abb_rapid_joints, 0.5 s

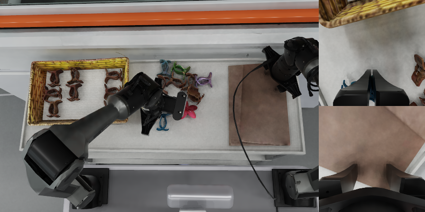R joints 5 103 -57 2 48 67, 310 -270 -59, 4 2 -100, 90 44 5, 51. L joints -42 100 -59 -1 56 62, 217 91 -40, -1 0 -100, 97 -25 -1, 3. Camera 3 0 846, 25 8 -96, -2 -100 -9
T_ROB_R: MoveAbsJ [5.0,103.0,-57.3,1.8,48.3,66.9], vmax, fine, tool0;
T_ROB_R: g_MoveTo 50.8;
T_ROB_L: MoveAbsJ [-42.3,99.8,-59.2,-1.1,55.7,62.1], vmax, fine, tool0;
T_ROB_L: g_MoveTo 2.6;

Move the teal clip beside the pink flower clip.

T_ROB_R: MoveAbsJ [5.1,103.1,-56.6,1.0,49.9,66.4], vmax, fine, tool0;
T_ROB_R: g_MoveTo 49.8;
T_ROB_L: MoveAbsJ [-42.4,101.6,-57.0,-1.1,51.2,62.2], vmax, fine, tool0;
T_ROB_L: g_MoveTo 0.0;
